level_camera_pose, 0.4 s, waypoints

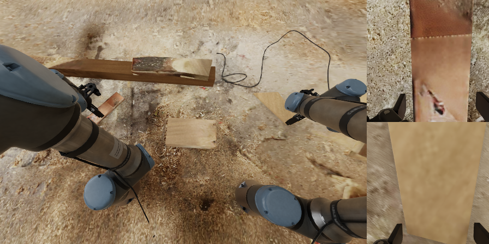R 601 749 299, 0 100 0, 88 0 47, 88. L -523 738 357, 0 100 0, 77 0 -64, 87. Camera 769, -2 93 37, 100 2 0
R650687325500600500588500547088 L369685339500600500577500436087

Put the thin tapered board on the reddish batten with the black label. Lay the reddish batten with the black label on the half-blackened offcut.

R648691328500600499588500547088 L369690339500600499577499436088
